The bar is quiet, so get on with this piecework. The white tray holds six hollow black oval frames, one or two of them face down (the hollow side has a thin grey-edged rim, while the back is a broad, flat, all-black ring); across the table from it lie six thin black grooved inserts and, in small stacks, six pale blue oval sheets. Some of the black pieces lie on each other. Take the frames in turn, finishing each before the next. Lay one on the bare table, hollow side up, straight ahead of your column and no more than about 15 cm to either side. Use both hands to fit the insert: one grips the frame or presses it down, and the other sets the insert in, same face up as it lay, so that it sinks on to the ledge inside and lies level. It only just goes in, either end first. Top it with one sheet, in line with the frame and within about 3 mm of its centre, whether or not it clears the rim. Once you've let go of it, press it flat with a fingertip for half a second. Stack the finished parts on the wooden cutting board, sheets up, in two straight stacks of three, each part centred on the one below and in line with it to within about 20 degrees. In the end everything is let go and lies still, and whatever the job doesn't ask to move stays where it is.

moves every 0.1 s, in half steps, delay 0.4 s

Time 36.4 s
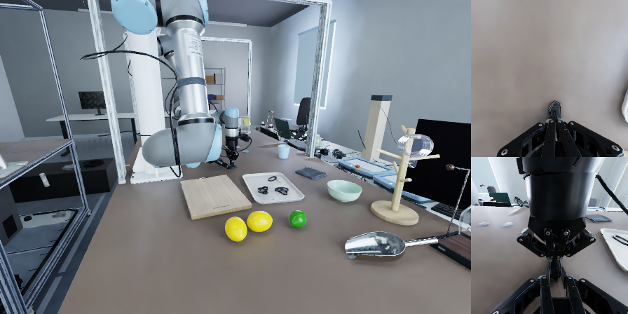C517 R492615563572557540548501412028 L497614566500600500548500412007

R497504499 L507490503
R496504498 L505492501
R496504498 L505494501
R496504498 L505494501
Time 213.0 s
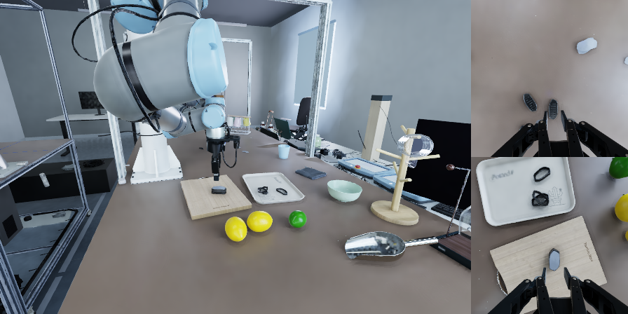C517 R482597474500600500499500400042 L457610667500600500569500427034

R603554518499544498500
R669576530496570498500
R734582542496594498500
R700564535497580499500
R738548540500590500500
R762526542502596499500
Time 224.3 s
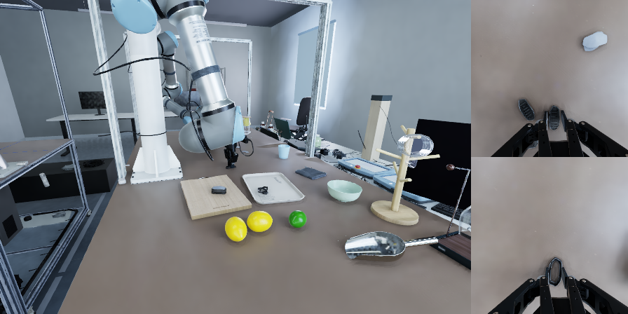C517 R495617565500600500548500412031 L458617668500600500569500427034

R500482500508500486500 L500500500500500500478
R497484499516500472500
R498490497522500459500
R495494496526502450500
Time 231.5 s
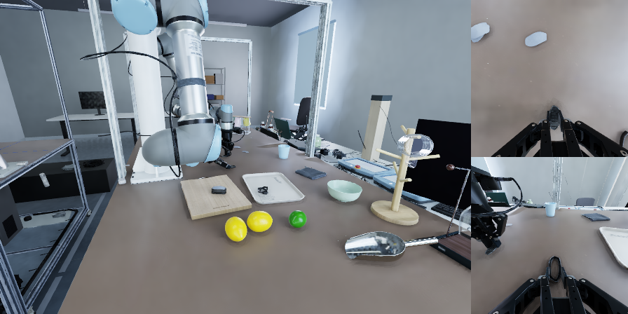C517 R492616564573557538545501411029 L489614611500600500556500417021

L520482393500508500490
L510488434
L504494463
L500498481
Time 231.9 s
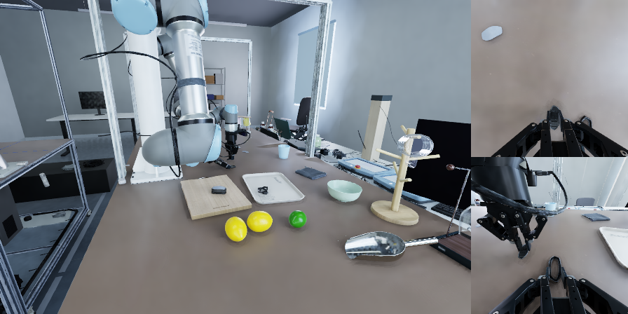C517 R492616564573557538545501411029 L497611583500600500550500414021

L499502491
L497502495
L498502497
hold
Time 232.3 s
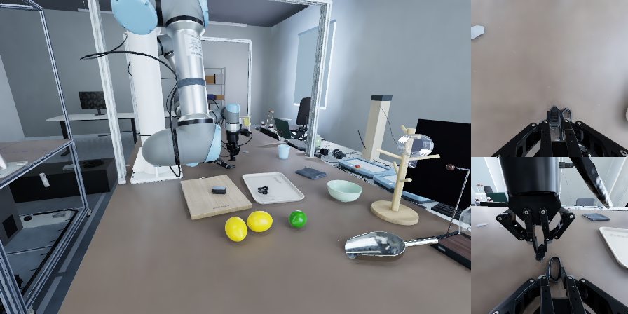C517 R492616564573557538545501411029 L498610576500600500549500413021

hold
hold
hold
hold
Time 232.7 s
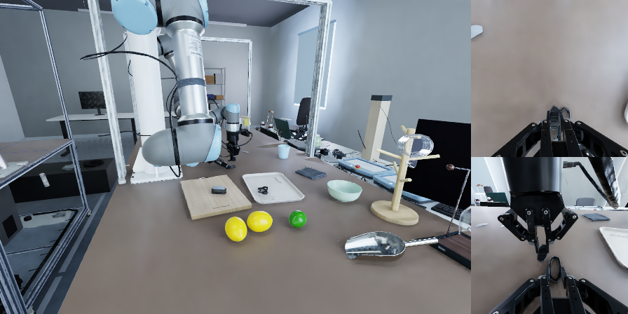C517 R492616564573557538545501411029 L498610575500600500549500413021

L498504489
L497508479
L493512469
L494512462500502500490
L494512462
L494512462
L495510464
L493510469
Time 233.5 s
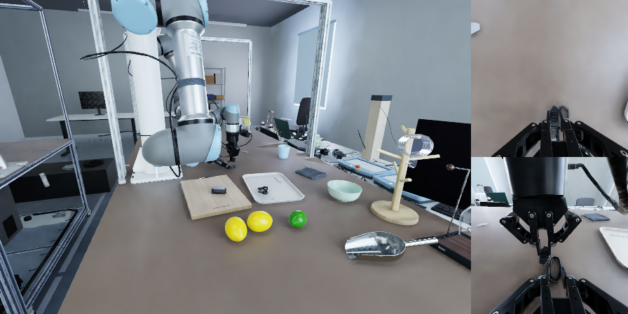C517 R492616564573557538545501411029 L498611573500600500548500413021

L493514476
L493516481
L495514487
L498512492
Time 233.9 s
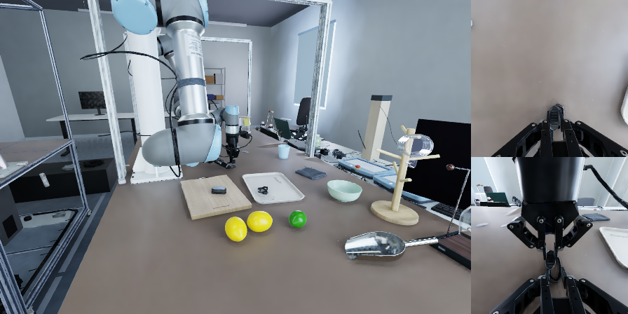C517 R492616564573557538545501411029 L497612569501600500548500412021

L499512494
L500510496
L501508497
L501506497
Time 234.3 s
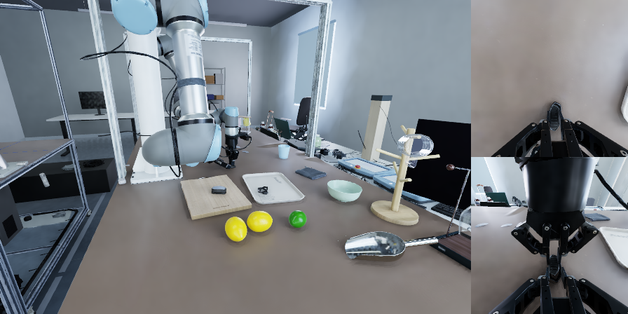C517 R492616564573557538545501411029 L496614567500600500548500412021

hold
hold
hold
L502500499500502500514
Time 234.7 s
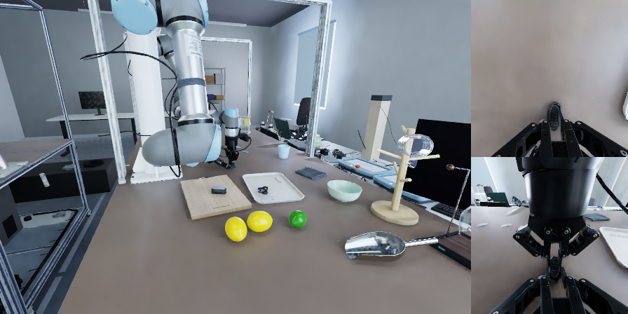C517 R492616564573557538545501411029 L496615566500600500548500412021

L500498500500502500508
L500498500500502500508
L500498500500502500508
L500494500
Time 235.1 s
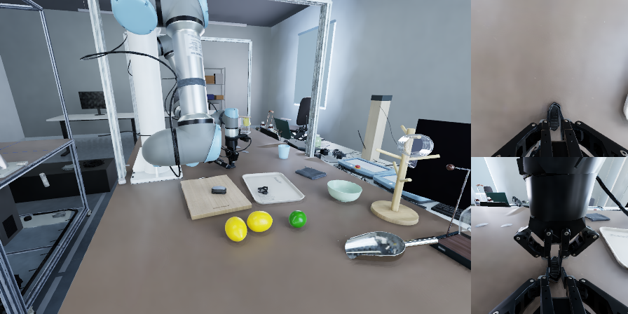C517 R492616564573557538545501411029 L496615566500600500548500412021

L500490500
L500490500500500500470
L501492502500498500471
L501494502500498500470
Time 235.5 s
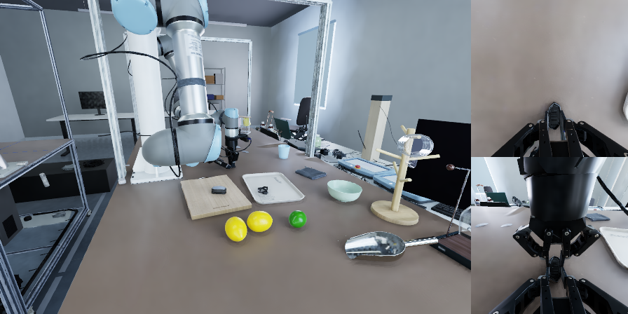C517 R492616564573557538545501411029 L496615566500600500547500412030

L501496502
L501500502500498500484
L503504501
L504506500
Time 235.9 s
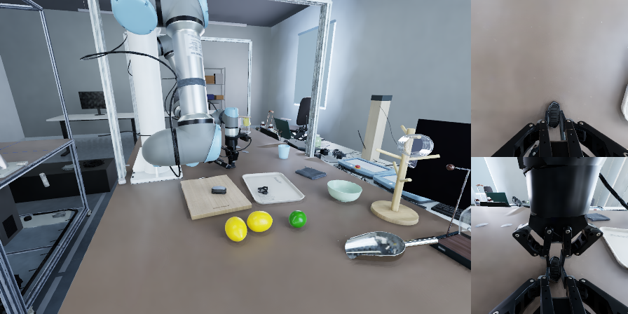C517 R492616564573557538545501411029 L496614566500600500547500412016

L504508500
L505508497
L505508497
L505506497
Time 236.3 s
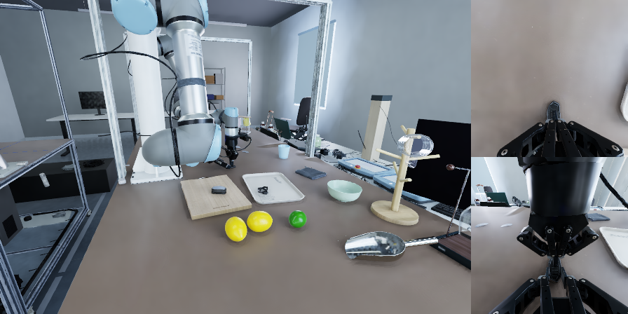C517 R492616564573557538545501411029 L496614566500600500547500412000

L502506499
L500506500
L498506501
L498506501
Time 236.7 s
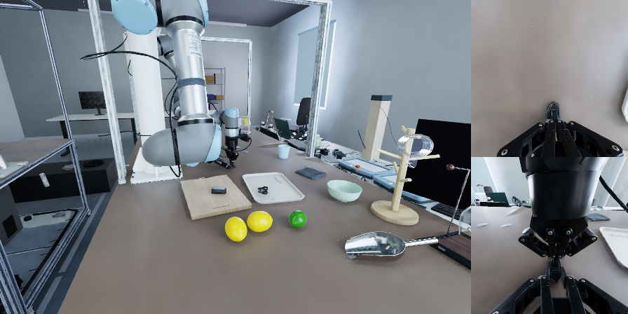C517 R492616564573557538545501411029 L497615565500600500547500412000

L497506502
L496508505
L494510506
L494510506
L494510506
L495508503
L495506503
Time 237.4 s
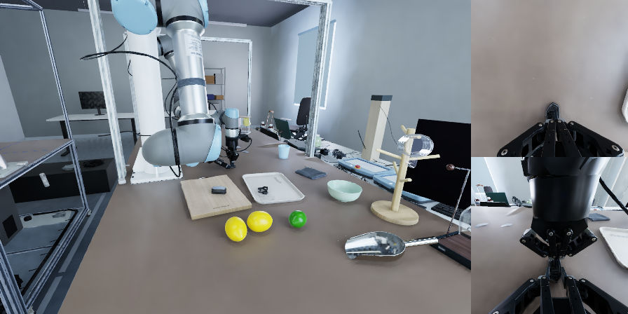C517 R492616564573557538545501411029 L497616566500600500548500412000

L497504502
L497504502
L496504500
L496504500
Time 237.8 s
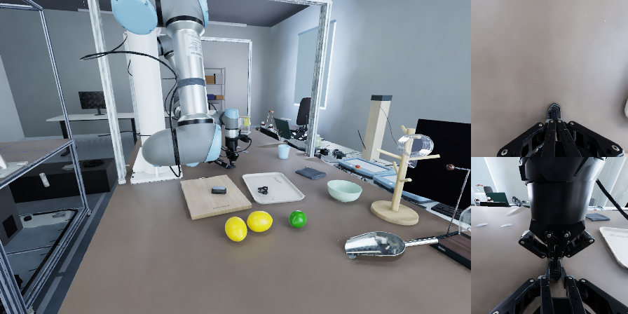C517 R492616564573557538545501411029 L497616566500600500547500412000

L497504502
L497502502
L498502501
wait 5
L498492501
L499482498
L500470500501500502534
L501460502500500500534
L504452502500500500534
L506454506500500500533
L506464506500500500520
L505476504500500500506
L507484503
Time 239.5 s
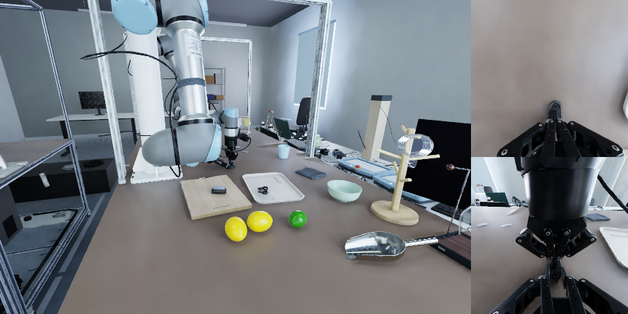C517 R492616564573557538545501411029 L496614566500600500547500412013

L505490501
L505494501
L505494501
L504496500
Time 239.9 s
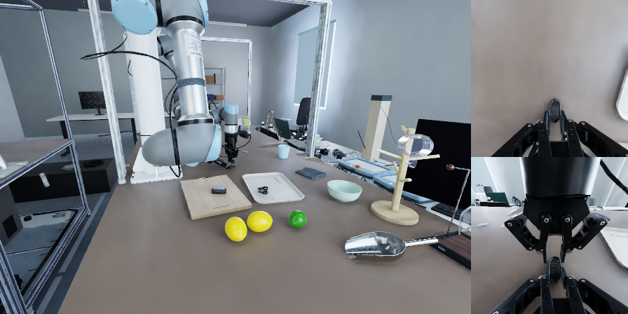C517 R492616564573557538545501411029 L496610566500600500547500412034

L502498499
hold
hold
hold
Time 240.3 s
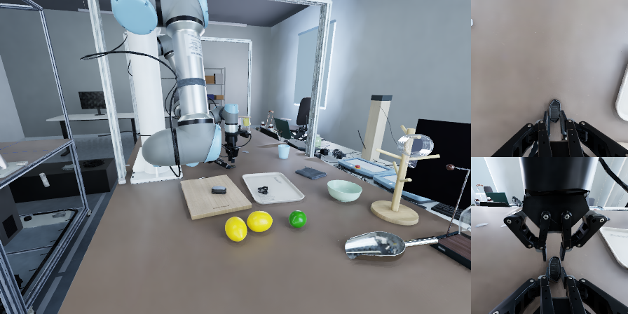C517 R492616564573557538545501411029 L496609567500600500547500412034

L502502503500502500500
L508504521500506500500
L515510549500514500500
L524516583502522499500
L533522622503530501500
L539524656503538501500
L543524686503544501500
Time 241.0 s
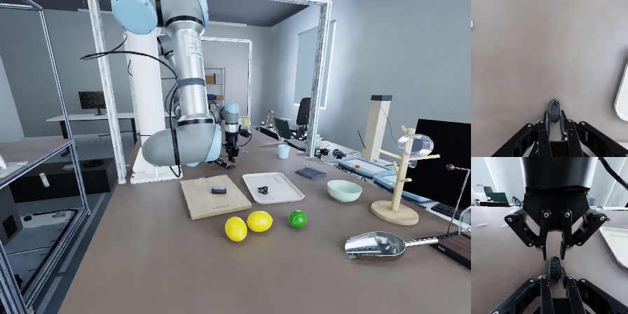C517 R492616564573557538545501411029 L497609567500600500547500411034

L545522713501550502500
L544520735501556502500
L539516751501560502500
L532510762501564502500
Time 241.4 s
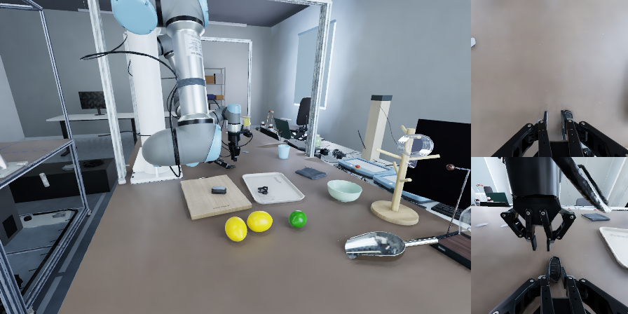C517 R492616564573557538545501411029 L501611582500600501534501406034

L521506704501548502500
L513500706501550502500
L507496708500550500500
L502492722500554500500
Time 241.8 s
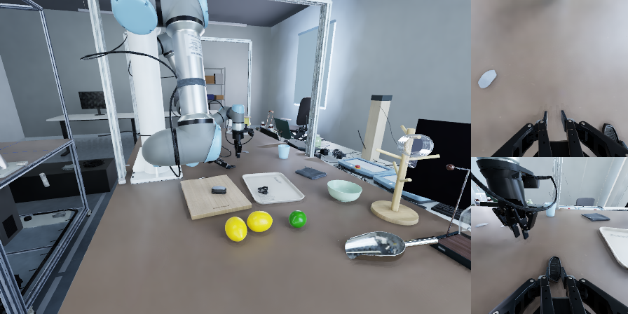C517 R492616564573557538545501411029 L507613610500600501511501401034

L495486731498556501500
L488484728498556501500
L482480713498552501500
L478480690497548499500
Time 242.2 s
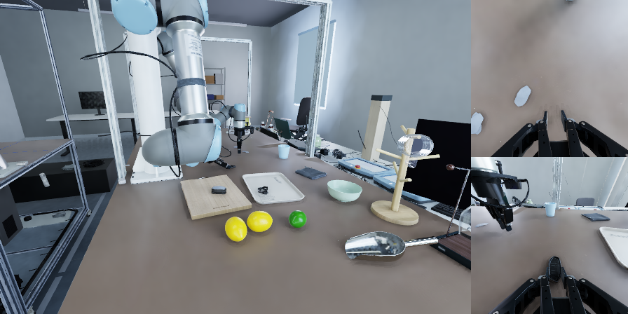C517 R492616564573557538545501411029 L509613632500600502492502400034

L476480663497540499500
L478484632497534499500
L483488596500524500500
L486492562500516500500
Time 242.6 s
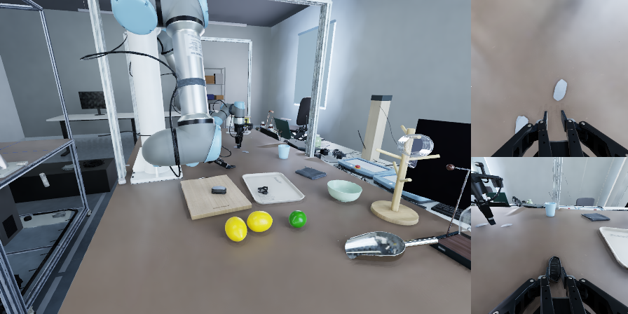C517 R492616564573557538545501411029 L508611659500600501470501405034

L492496537500508500500
L493500520
L495500512
L497502507
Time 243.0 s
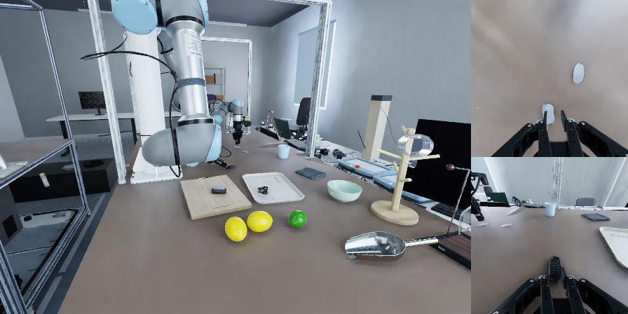C517 R492616564573557538545501411029 L506609676500600500455500411034

L496502505
L498502504
hold
hold
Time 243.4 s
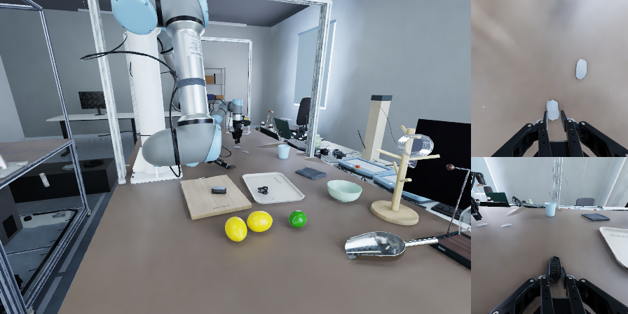C517 R492616564573557538545501411029 L505609678500600500453500412034

hold
hold
hold
L502512499
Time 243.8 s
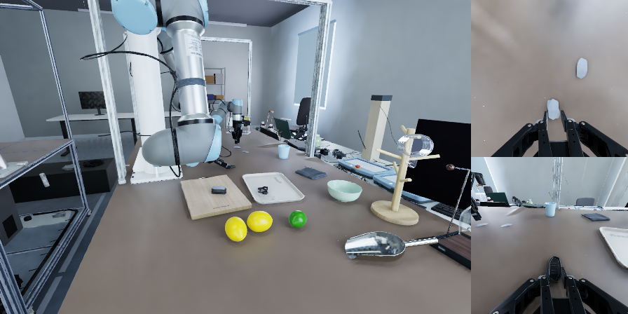C517 R492616564573557538545501411029 L505609679500600500453500412034

L503522498
L505532497
L506536494
L505538492
L503534493
L501528495
L501524495
L500518496
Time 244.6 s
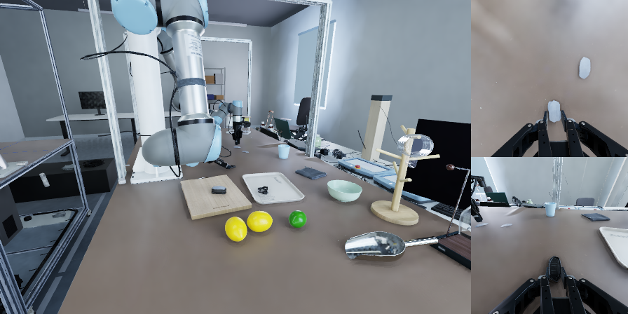C517 R492616564573557538545501411029 L505612679500600500454500411034

L500514496
L500510496
L500506496
L500504496500500500466
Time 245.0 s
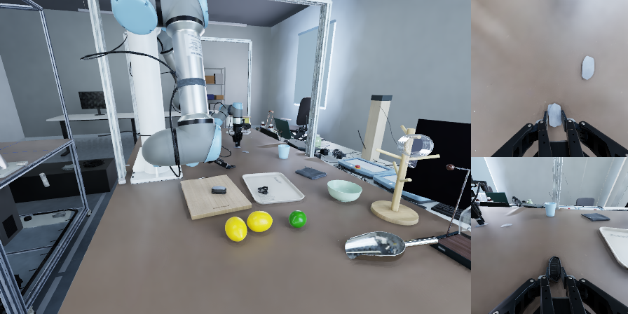C517 R492616564573557538545501411029 L506615679500600500454500411034

L500504496500500500466
L500502496500500500466
hold
L501500497500500500475
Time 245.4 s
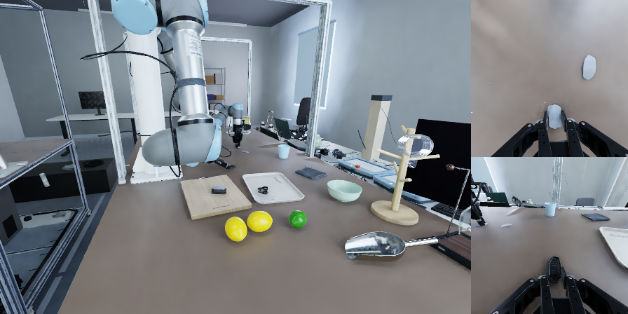C517 R492616564573557538545501411029 L506617679500600500454500411034

L500500500500500500475
L499488498500500500475
L499476498
L499464498
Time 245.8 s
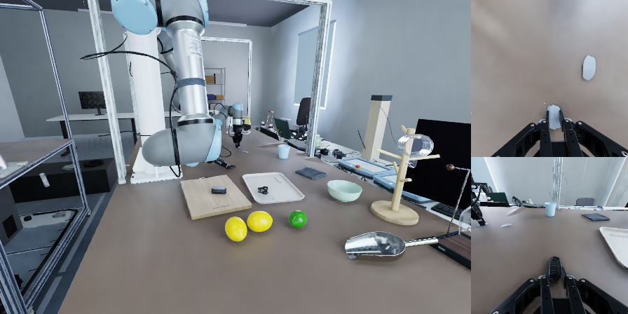C517 R492616564573557538545501411029 L506617678500600500454500411025

L499456498
L501452502
L499462503
L500474504
L500484504
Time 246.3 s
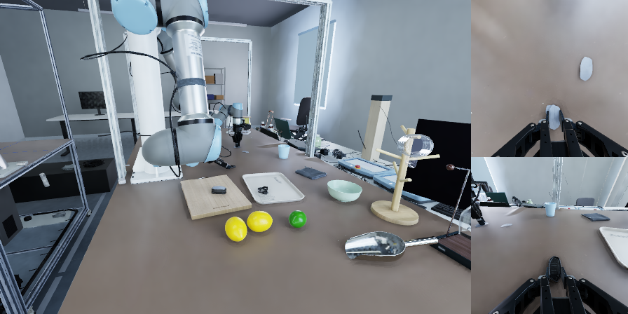C517 R492616564573557538545501411029 L506614677500600500453500412025

L501490506
L501494506
L501494506
L500496504
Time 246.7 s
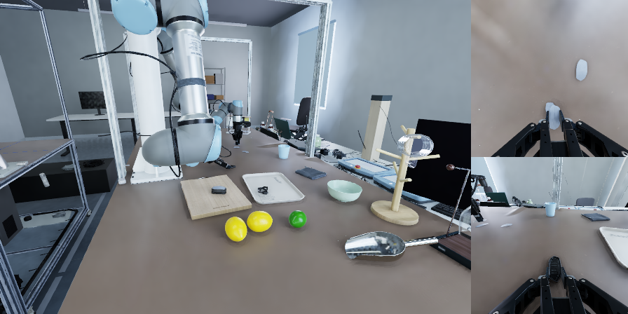C517 R492616564573557538545501411029 L506611677500600500453500412025

L500496504
hold
hold
hold
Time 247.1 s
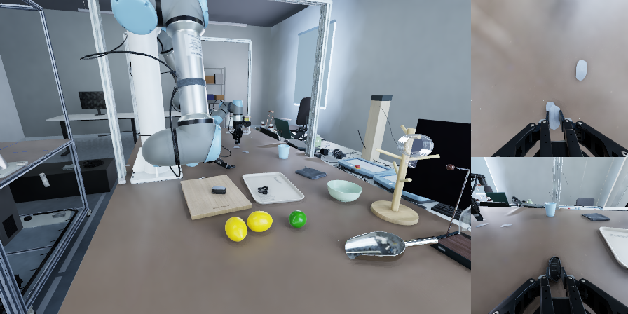C517 R492616564573557538545501411029 L506610677500600500453500411025

hold
hold
L500502493
L504504479500496500490
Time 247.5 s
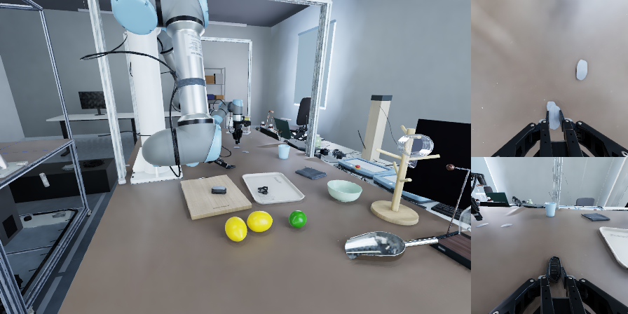C517 R492616564573557538545501411029 L506609678500600500454500411025

L507508456501488502490
L512512426501480502490
L512516395501472502490
L514518366503464501490
L514520339503458501490
L511520314503452501490
L506518294502446499490
L500516277502442499490
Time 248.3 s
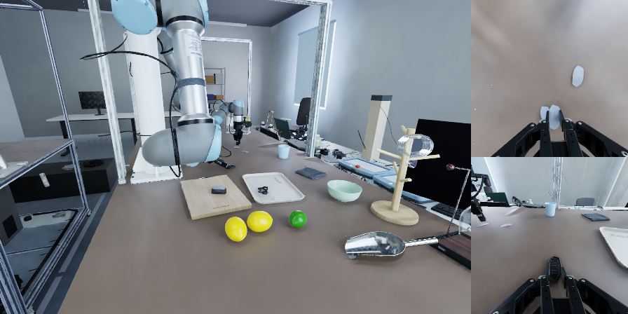C517 R492616564573557538545501411029 L507610670500600500460500408025

L493512265500440500490
L485508258500438500490
L476502256500438500490
L468496258499438498490
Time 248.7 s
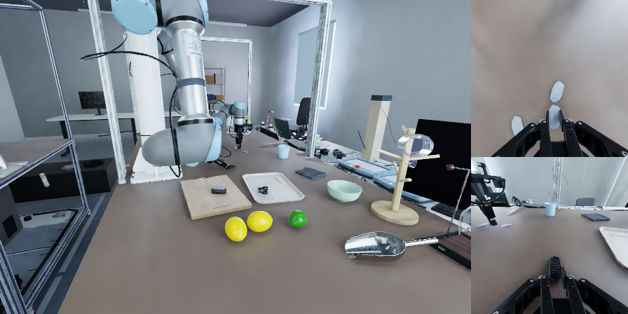C517 R492616564573557538545501411029 L508613650500600501479501402025

L464492266499440498490
L459488278499442498490
L457486293499446498490
L457484314497452499490
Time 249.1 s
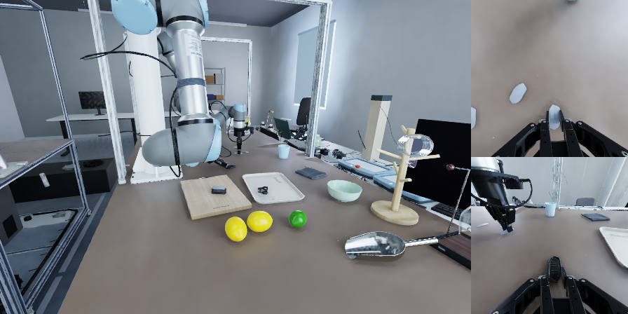C517 R492616564573557538545501411029 L507613618500600501507501400025

L459484341497458499490
L466484372497466499490
L473488407498476501490
L482492439500484500490
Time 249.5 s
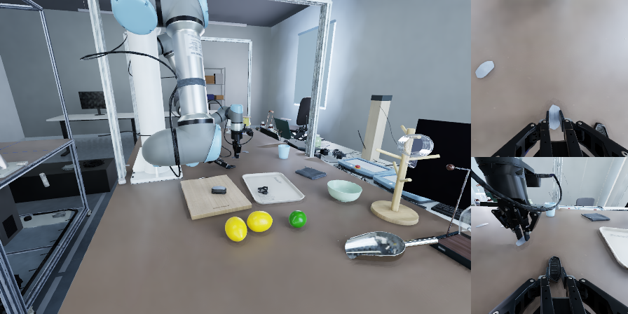C517 R492616564573557538545501411029 L503612595500600501528501404025

L488496463500492500490
L492498479
L495500487
L498500492
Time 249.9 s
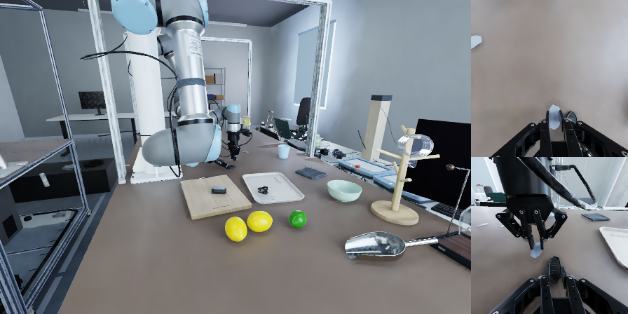C517 R492616564573557538545501411029 L499610578500600500543500410025

L499500494
L499500494
hold
hold
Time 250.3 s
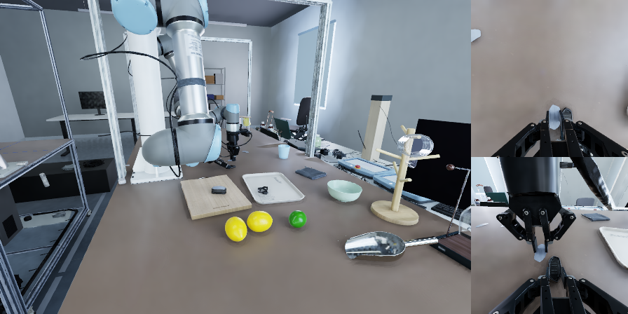C517 R492616564573557538545501411029 L498610576500600500545500410025

hold
hold
hold
L499504491
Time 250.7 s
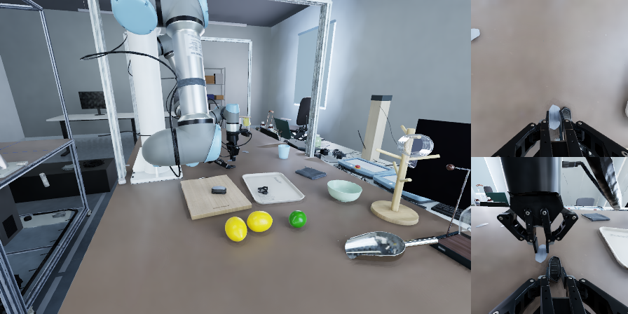C517 R492616564573557538545501411029 L498610575500600500545500410025

L497508479
L496510470
L495512464
L494512462
L495512464500498500490
L494510466
L492510467
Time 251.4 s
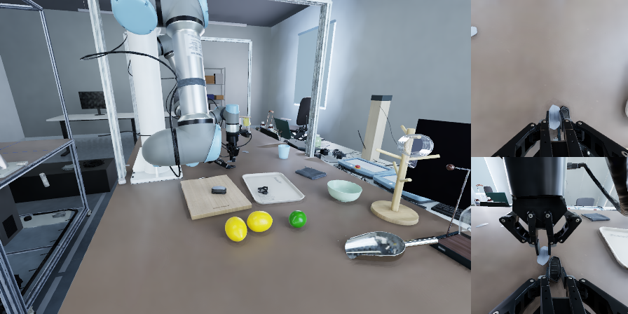C517 R492616564573557538545501411029 L497611573500600500545500410025

L492510475
L492512479
L493514483
L495514487
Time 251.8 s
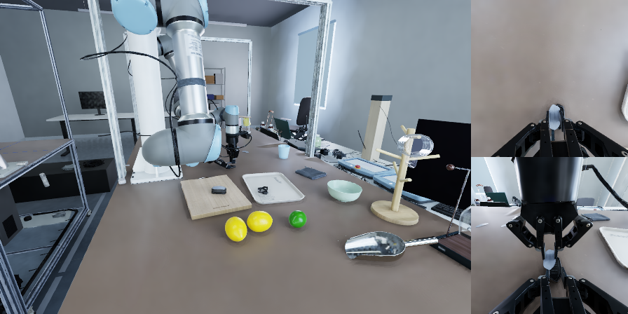C517 R492616564573557538545501411029 L497612569501600500545500411025

L496514493
L500514496
L501510497
L501508497
